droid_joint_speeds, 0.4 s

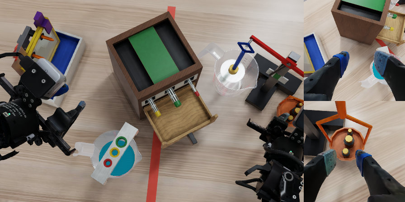R joints 0 16 -4 76 24 -24 -19, 350 -275 77, 74 -32 -59, -40 -92 0, 26. L joints 2 -37 -5 120 -49 -21 67, 296 142 230, 58 -46 -67, -61 -79 1, 35. Camera 132 -12 818, 28 4 -96, 13 -99 0

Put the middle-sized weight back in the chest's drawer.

[0.12, -0.06, 0.00, -0.24, 0.00, 0.04, 0.12, 0.78, 0.00, 0.00, 0.00, 0.00, 0.00, 0.00, 0.00, 0.62]
